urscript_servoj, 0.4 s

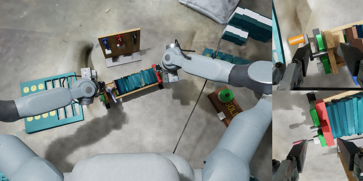R joints 23 54 -91 88 -39 25 -41, 500 -162 211, 17 6 -98, -9 99 5, 50. L joints -6 -37 77 -109 -128 7 -56, 425 183 213, 32 -2 -95, 9 -100 5, 49. Camera 126 -12 1329, 23 -1 -97, -3 -100 0
servoj([0.3993, 0.9394, -1.5965, 1.5420, -0.6732, 0.4450, -0.7225]) # right
rq_move(130) # right
servoj([-0.0987, -0.6454, 1.3407, -1.9085, -2.2391, 0.1301, -0.9752]) # left
rq_move(133) # left

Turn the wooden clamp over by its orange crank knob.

servoj([0.3869, 0.9431, -1.5346, 1.4252, -0.4066, 0.3909, -0.8287]) # right
rq_move(128) # right
servoj([-0.0898, -0.4703, 1.3699, -1.9427, -1.9081, 0.3264, -0.6536]) # left
rq_move(131) # left
